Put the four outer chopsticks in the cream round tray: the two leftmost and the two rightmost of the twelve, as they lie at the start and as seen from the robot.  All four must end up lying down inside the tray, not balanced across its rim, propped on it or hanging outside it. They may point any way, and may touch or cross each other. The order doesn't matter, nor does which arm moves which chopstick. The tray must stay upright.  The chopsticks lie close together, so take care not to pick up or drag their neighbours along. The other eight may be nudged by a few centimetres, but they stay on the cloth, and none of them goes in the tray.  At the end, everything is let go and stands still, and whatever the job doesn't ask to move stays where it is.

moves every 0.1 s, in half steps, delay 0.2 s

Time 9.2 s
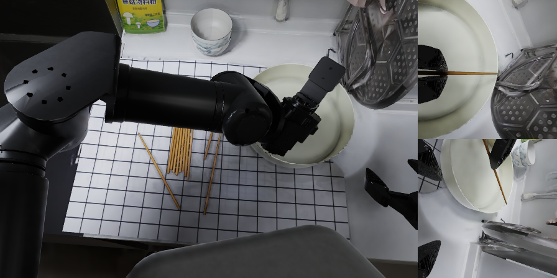C568 R600662303485557581598497520093e580655186 L563666334545574551575500434006e456586291

L492562499e498550498
L492566495e496556496
L492562495
L496544498
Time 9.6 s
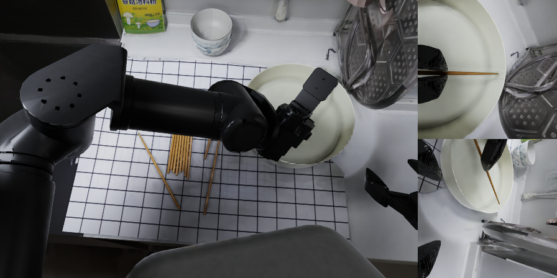C568 R600662303485557581598497520093e580655186 L562677334544574550574501433006e457592290

L494534499
L498518496
L500508498e498514498
Le498512498
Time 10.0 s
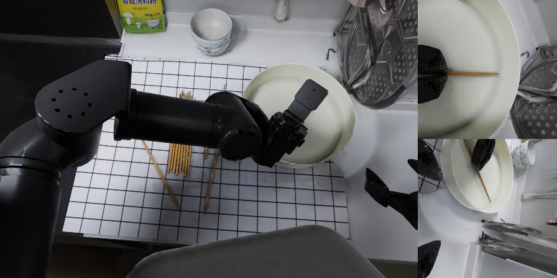C568 R600662303485557581598497520093e580655186 L561683334544574550575500434006e456597290

hold
hold
hold
hold
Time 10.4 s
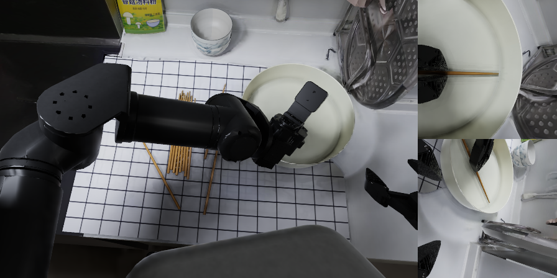C568 R600662303485557581598497520093e580655186 L561683333544574550575500433006e456598290

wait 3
L500498500498500500517
L500498500498500500517
L492478501500500500513
L486462497500500500505
L470434496e450480504
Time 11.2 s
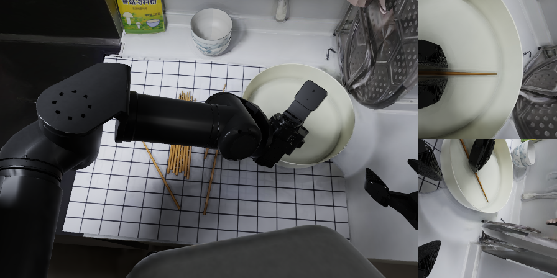C568 R600662303485557581598497520093e580655186 L560683333544575549575500433020e454597290

L455416492e434472501
L449426490500514498500
L447448488502530500500
L435472489502540504500
